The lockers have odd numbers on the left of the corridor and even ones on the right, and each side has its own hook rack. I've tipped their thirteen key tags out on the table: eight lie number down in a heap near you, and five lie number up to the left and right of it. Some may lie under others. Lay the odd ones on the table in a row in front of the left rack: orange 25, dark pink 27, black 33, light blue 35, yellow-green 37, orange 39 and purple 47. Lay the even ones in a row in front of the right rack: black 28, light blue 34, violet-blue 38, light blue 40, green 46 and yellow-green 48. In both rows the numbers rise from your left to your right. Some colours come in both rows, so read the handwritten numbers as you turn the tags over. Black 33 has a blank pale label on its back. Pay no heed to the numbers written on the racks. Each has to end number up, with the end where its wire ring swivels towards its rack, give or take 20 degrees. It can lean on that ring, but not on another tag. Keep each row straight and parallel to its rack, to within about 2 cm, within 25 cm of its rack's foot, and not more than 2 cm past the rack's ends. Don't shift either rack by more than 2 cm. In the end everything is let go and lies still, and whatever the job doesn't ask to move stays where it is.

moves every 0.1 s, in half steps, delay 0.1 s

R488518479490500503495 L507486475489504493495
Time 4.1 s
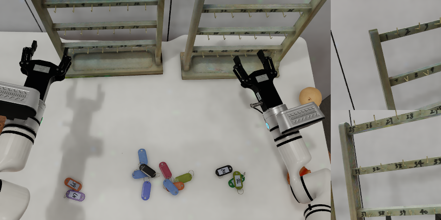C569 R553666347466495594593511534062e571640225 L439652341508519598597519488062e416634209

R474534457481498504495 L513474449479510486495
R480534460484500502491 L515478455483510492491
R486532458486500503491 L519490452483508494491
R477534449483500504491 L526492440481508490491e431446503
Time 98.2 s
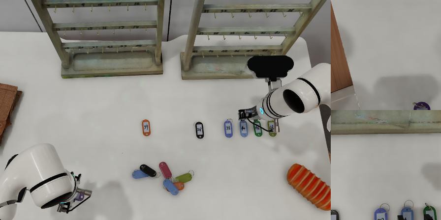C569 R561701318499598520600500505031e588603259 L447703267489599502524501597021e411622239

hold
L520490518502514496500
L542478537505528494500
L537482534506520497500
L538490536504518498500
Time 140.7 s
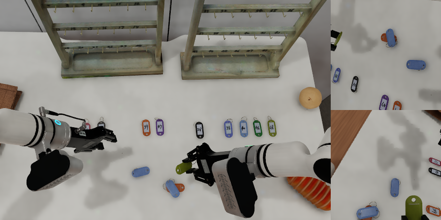C569 R514678281440579512467463587020e605606238 L470681294554583514423556468036e393598245

R476454497508500535500 L517458472486490464500
R476456499506502535500 L517458474483488466500
R472454497508500535500 L519456476483490466500
R472454497508500535500 L518454478483492466500
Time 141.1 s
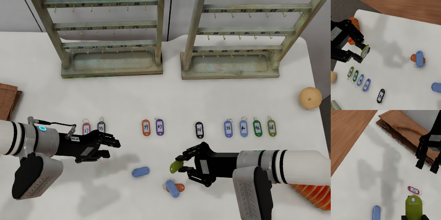C569 R509668280422561515476449582020e607612227 L474672288573568510441569458036e389602237

R472454495508500537500 L520454482481492466500
R472454497508500537500 L522452484481494466500
R470454495508500537500 L521452488481494466500
R470452497508500537500 L523450490479496466500
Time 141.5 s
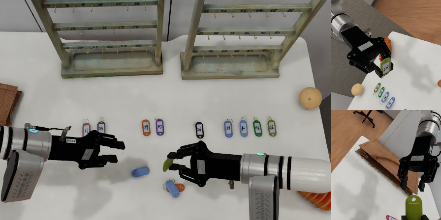C569 R503659279409538518489438577020e603621218 L479662284587550506461575446036e390607233

R472452497508500537500 L523450494479498466500
R472450497510500535500 L523450496481498466500
R478460498510500535500 L520460500479500468500
R484468498510500537500 L516470500479502468500
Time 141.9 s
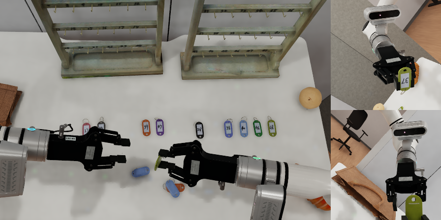C569 R498649279403513519504430571020e595629213 L483652283596528502480573435036e394612233

R492484501504502523500 L508484503488500481500
R496494502497502508500 L502494502497500494500
hold
hold
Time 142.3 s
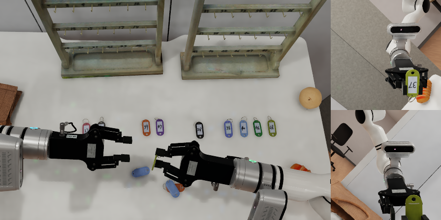C569 R496646278402500519513429570020e589634212 L485649283599517500488570430036e399615236

hold
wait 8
L516482482500504500500
L532464463500510500500
L534468461500510500500
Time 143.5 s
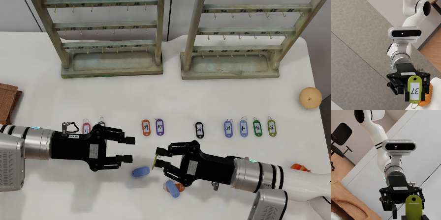C569 R496646279402500519514430570020e589634212 L487646281599516497487570430036e398615236

L527482473500508502500
L520492480500506502500
L518492486
L513496489500504502500
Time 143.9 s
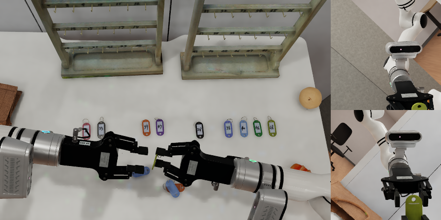C569 R496646279402500519514430570020e589634212 L493641276598516492483570431036e397614235

L511502493
L512504497
L514504497
L516504498
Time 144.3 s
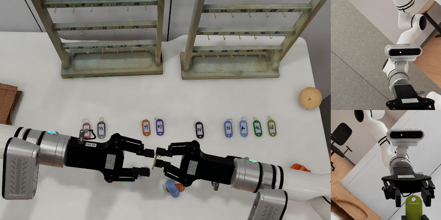C569 R496646279402500519514430570020e589634212 L495641274598516491482570431036e398614235

L514506497
L508504499500500500495
L504504498500500500495
L502504500500500500491
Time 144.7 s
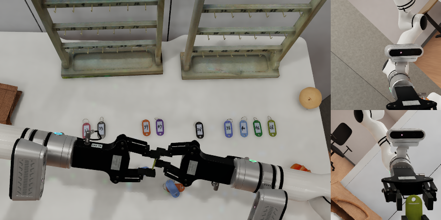C569 R496646279402500519514430570020e589634212 L498641274598516491482570431034e398615235

L502504500500500502491
L500504500500500502491
L500502498500500500491
L500502500500500500491
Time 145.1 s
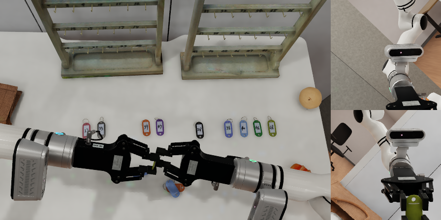C569 R496646279402500520514430570020e589634212 L498641274598516490482570431022e399615236

L500502500500500500493
L498502500500500500495
L500502500500500500495
R500500498500500500516 L500502500500500500506
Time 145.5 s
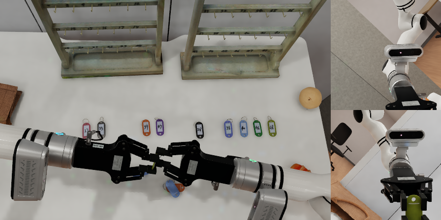C569 R496646279402500520514430570020e589634212 L498641274598516490482570431021e399615236

R502500498500500500516
R523500496500498500512 L481508508502498504500
R541500492 L464514514505498509500
R547500493 L459534528512496515500
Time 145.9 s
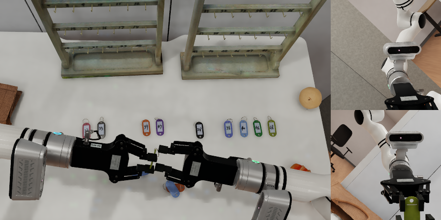C569 R499646278402500519513430570035e590633212 L496643275598518491481571432021e398614236

R539500492500498498500 L466550537516496520500
R533500495 L474548535516496520500
R530498497500496496500 L480548536516498522500
R533496495 L482556538518498524500
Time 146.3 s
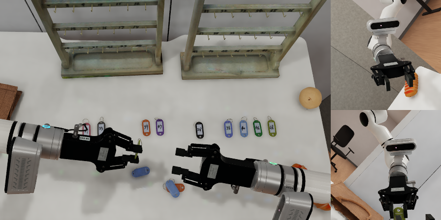C569 R506645276401501517512430570035e594631211 L489652281595532496473574439021e397612237

R526496497500496498500 L487544531514498520500
R526496497 L489546529516500522500
R530494497500496498500 L490556535519500526500
R524496499 L493538527514500518500
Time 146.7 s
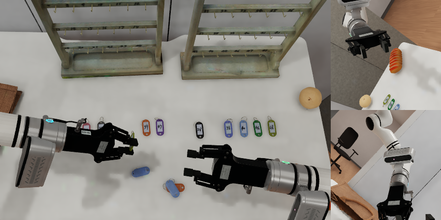C569 R512644275401502515509430571035e596628213 L486663288588547502461576447021e397610240

R522494498500496496500 L493538525514500520500
R526492497 L492552533519502528500
R530490497500496498500e509492509 L492556533521504532500
R528492497500494498500 L494552534521504532500
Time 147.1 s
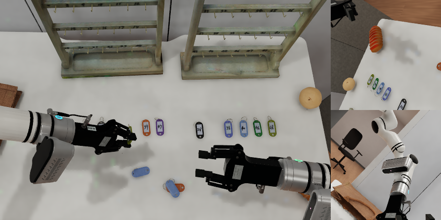C569 R517643275401503512506430571035e599626214 L484673294579561508448573456021e398608243

R526492497500494496500 L495550532521504532500
R524492499 L497548530521506534500
R522494498500496498500 L497546528519508534500
R523494496500494498500 L499542526519508534500
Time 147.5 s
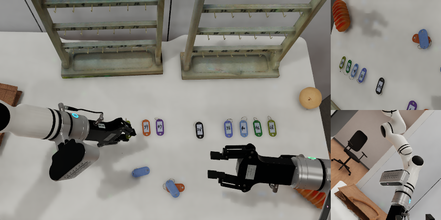C569 R522642274401505509503430571035e601624216 L482684301562577515430563466021e401605249

R522492498500494498500 L499540524517508534500
R520492500500496496500 L502538520517512534500
R518494500500496496500 L502536520514512536500e554476546
R518494498 L500534520514512536500e564480545
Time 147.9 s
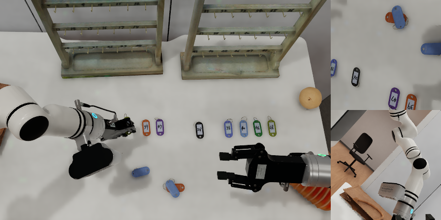C569 R526640273400507505499430571035e602621219 L481693306542588522415547476021e409601257

R516496498500496498500 L500532520512512535500
R516496498500494498500 L498534516510510537500
R514496499500494498500 L500530516510510537500
R512496499500494496500 L501528514508512537500
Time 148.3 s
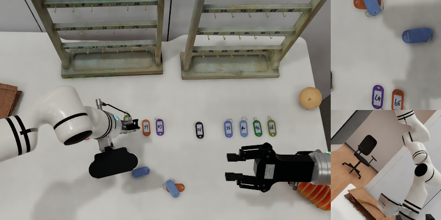C569 R529640273400508502496430572035e603619221 L481700309520594527404525485021e423599264

R512496499500496496500 L499526512508512537500
R512498499500496498500 L499526510506510537500
R508500499 L499532506504506523500
L500536502501502508500
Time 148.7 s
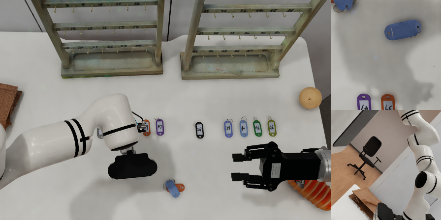C569 R531639272400510499493431572035e604618223 L480706311499595530400502492021e441601265

L498536502
L500536500
L500526498
L498518498
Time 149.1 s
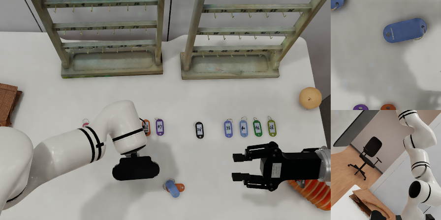C569 R531639272400510499492431572035e604618224 L480712312497595531400499493021e447605263

L500512498
L500508498
L502506496500500498514
L500504498500498498510
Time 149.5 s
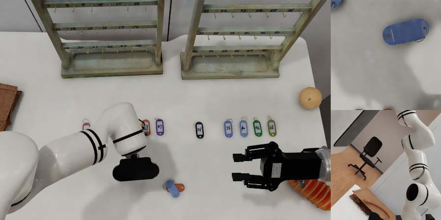C569 R531639272400510499492430571035e604618224 L480714312497595531400499493022e448606262

L500502498500500500506
L500498500
L500494500
L500488500
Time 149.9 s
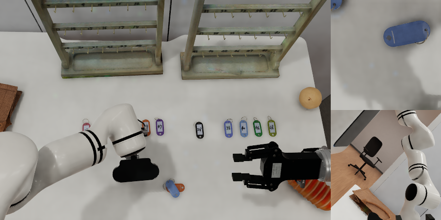C569 R531639272400510499492430571035e604618224 L480715311498595531400500493031e447606262

L502470498498504502500
L505454494498508502500
L512446485493520505506
L517448476491532509506
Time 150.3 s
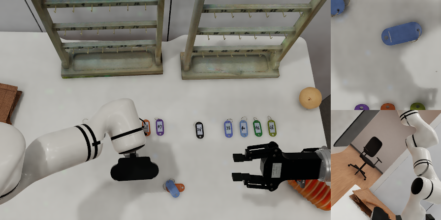C569 R531639272400510499492430571035e604618224 L481708310497596529400498498031e444602264

L523456470489534507500
L522464466489534507500
L522474464489534507500
L524480464491534507500
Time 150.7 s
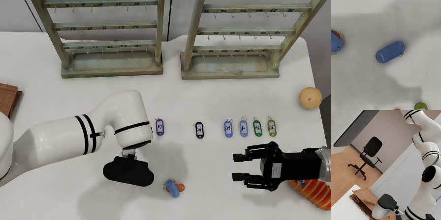C569 R531639272400510499492430571035e604618224 L484700304498597523403493523036e444596267

L522484466491534505500
L521488468489534505500
L517492472489534505500
L519496472490534503500
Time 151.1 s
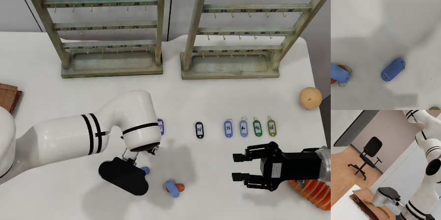C569 R531639272400510499492430571035e604618224 L488697297499599516413491548036e446594267

L517498472490534503500
L517500474490534503500
L514502477490534503500
L512502479490532501500
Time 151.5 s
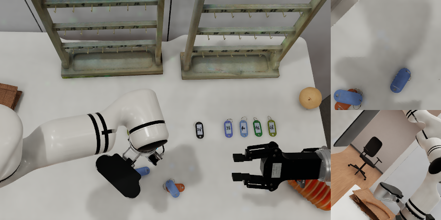C569 R531639272400510499492430571035e604618224 L491697292500600509429494570036e448593267

L512504479490532501500
L512504483492532501500
L509504489494520499500
L505504490494518499500
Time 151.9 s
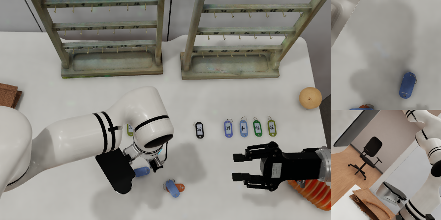C569 R531639272400510499492430571035e604618224 L494698289500600503447498585036e450594267

L505508488492526499500
L505506490494520499500
L505508492494520499500
L505510492492530497500
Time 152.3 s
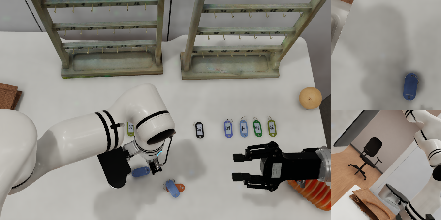C569 R531639272400510499492430571035e604618224 L494700287501600498461502592036e452595266

L502506496494518497500
hold
L500502496
L500502496
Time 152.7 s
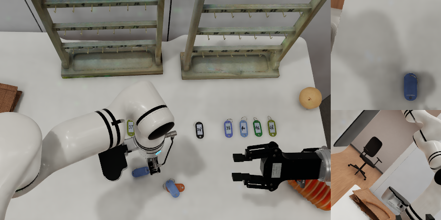C569 R531639272400510499492430571035e604618224 L495701287502600496471504596036e453596265

L500500496
hold
hold
hold
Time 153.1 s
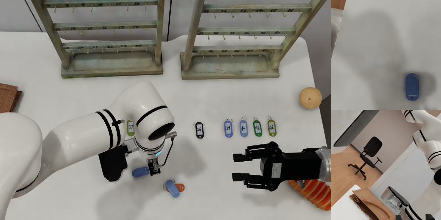C569 R531639272400510499492430571035e604618224 L495701286502600495471505596036e452597265

hold
L485512494
L471522489
L461528488
L461528488
L467532490
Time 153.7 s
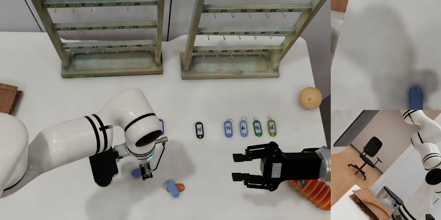C569 R531639272400510499492430571035e604618224 L489705284502600495471505596036e447598265

L473538493
L486536495
L496530498
L500522500
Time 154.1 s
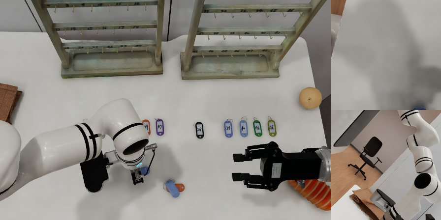C569 R531639272400510499492430571035e604618224 L485711283502600495471505596036e444602264

L500518500
L500514500
L500510502
L500506502
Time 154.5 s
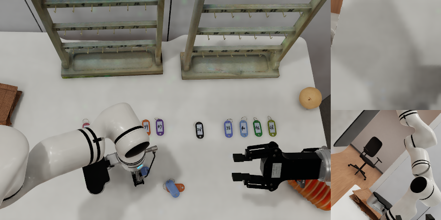C569 R531639272400510499492430571036e604618224 L485714282502600495471505596036e445604263

hold
L500502502500502500495
L500502504500502502495
L500502502500500500491
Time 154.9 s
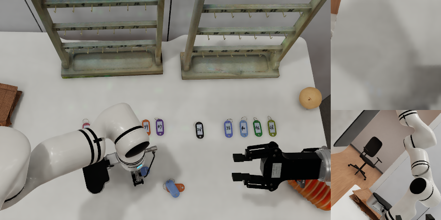C569 R531639272400510499492430571036e604618224 L485715283501600495471505596034e446605263

L502500498500500500491
L500502502500500500491
L498502502500500500491
L500498500500500500491
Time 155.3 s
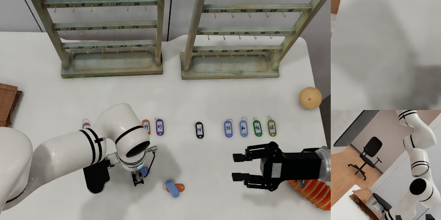C569 R531639272400510499492430571036e604618224 L485715283501600495471505596022e446605263

L502494500500500500493
L500478500500500500495
L500464500500500500495
L500444502500502500506
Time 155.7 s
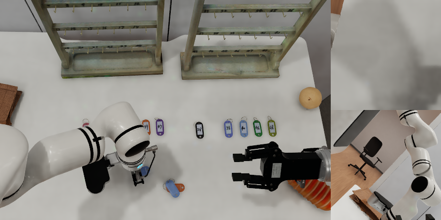C569 R531639272400510499492430571036e604618224 L485713282502600495471506595021e445603264

L500432502
L500456502
L502486500
hold
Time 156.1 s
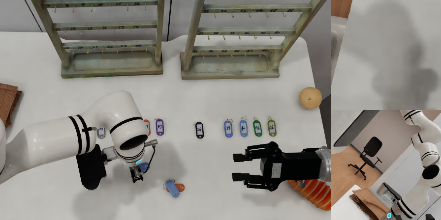C569 R531639272400510499492430571036e604618224 L485703283502600495472505596021e440597267

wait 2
R486500497498498502500 L502480498501506488500
R475498493496498504500 L504460496503514474500
R467500490493498505500 L503444494504518466500
R471502489493500505500 L509436489504518464500
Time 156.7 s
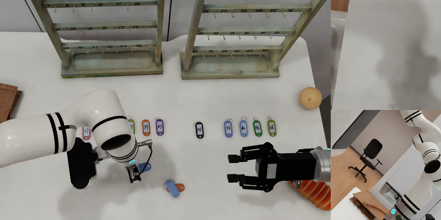C569 R528639271400508497492432573036e603619224 L486697282513599496479507598021e431594267

R473502489493500507500 L514432485506516464500
R473502489493500507500 L514432483506516464500
R473500491493498507500 L514434479508516465500
R477500492493498505500 L514434481510514465500
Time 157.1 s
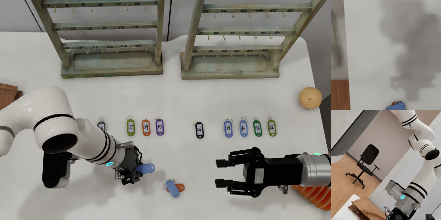C569 R523639269400504497495435576036e601621222 L488684279537593496495506600021e412590263

R477498494493498505500 L516434478510516465500
R478498496493500507500 L516434480510514465500
R478498496493500507500 L516434480512512465500
R480498496493498505500 L516434482512512465500
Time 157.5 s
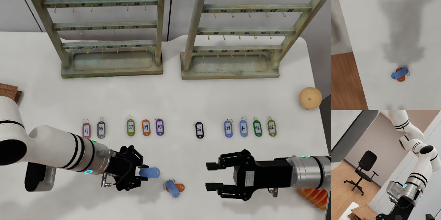C569 R519639268400500495496438578036e599624222 L492670275558581497508497600021e398590253

R480498498493498505500 L516434480514510465500
R480496498493498507500 L516434482514508465500
R482498498493498507500 L514434479514510465500
R484496498493498505500 L514432481516508465500
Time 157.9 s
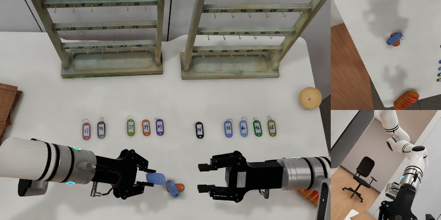C569 R515639267400496494498441581036e597626223 L496656270576565498516483597021e389594242

R484496498493498505500 L514434479516506465500
R486496499493498505500e483514504 L514440479513506467500
R490498499495498506500 L509462489506502479500
R492498499 L507468491506500485500
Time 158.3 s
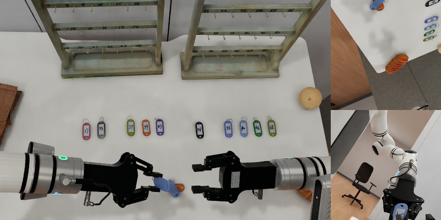C569 R513638267401492493499445583036e595627223 L499644266589546500516469594020e386602230

R492498501498500504500 L507468491510502485500
R494498501 L507468489508502485500
R494500499496500502500 L505476492505502486500
R494500499 L503480494505502488500
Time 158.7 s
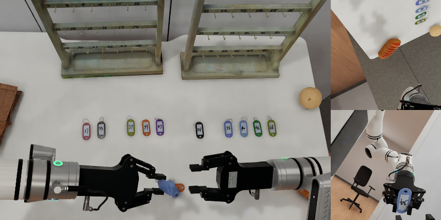C569 R512638267401490493499446584036e594628224 L501637264593536501514461591020e386606225

R494498499498498502500 L502484496505500488500
R494498499498498504500 L502486498507500487500
R494498499 L502488498507500487500
R494498499498500504500 L500488498507500487500
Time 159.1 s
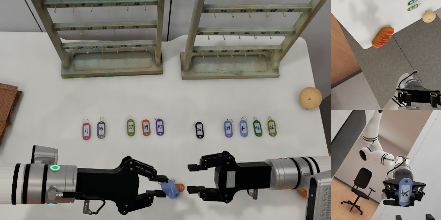C569 R511638267401489492499447585036e593629224 L501634263596528501512455589020e388610220

R496498500498498504500 L500488496507500487500
L500494500503500492500
hold
hold
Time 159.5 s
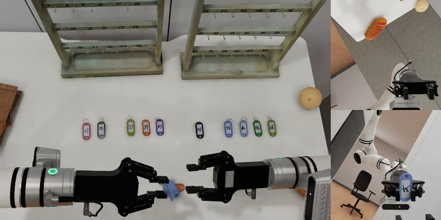C569 R511638267401487492499448586036e592629225 L502632263598521502509451587020e390614217

hold
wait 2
R493484491501496492500
R486466482501490486500
R486458478504488482500
